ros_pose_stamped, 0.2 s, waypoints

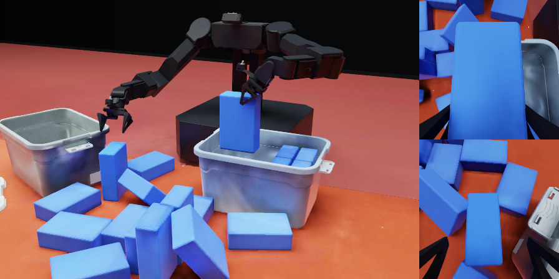R 589 -333 296, 63 18 -76, 28 -96 0, 99. L 467 238 471, 4 -56 -83, -100 -6 0, 67. Camera 1909 852 879, -83 -44 -34, -47 88 0
right_pose: {position: {x: 0.5894, y: -0.3326, z: 0.2956}, orientation: {x: -0.927, y: -0.135, z: -0.346, w: 0.049}}
right_gripper: {position: 0.0989}
left_pose: {position: {x: 0.4668, y: 0.2384, z: 0.4711}, orientation: {x: 0.697, y: -0.654, z: 0.215, w: 0.200}}
left_gripper: {position: 0.0669}

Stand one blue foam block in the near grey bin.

right_pose: {position: {x: 0.5857, y: -0.3315, z: 0.2788}, orientation: {x: -0.931, y: -0.139, z: -0.333, w: 0.050}}
left_pose: {position: {x: 0.4682, y: 0.2496, z: 0.4659}, orientation: {x: 0.701, y: -0.647, z: 0.221, w: 0.200}}
left_gripper: {position: 0.0262}
